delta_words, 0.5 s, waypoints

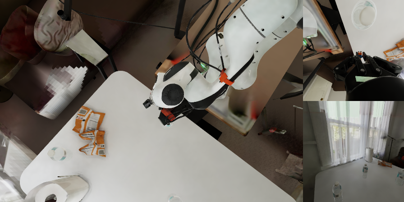R 8 968 293, -16 94 28, -80 4 -60, 22. Camera 1145, 0 96 27, 100 0 0

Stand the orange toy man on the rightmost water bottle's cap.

R right 48 up 62 near 65 tipaway 17 cw 7 tipleft 13 close 22
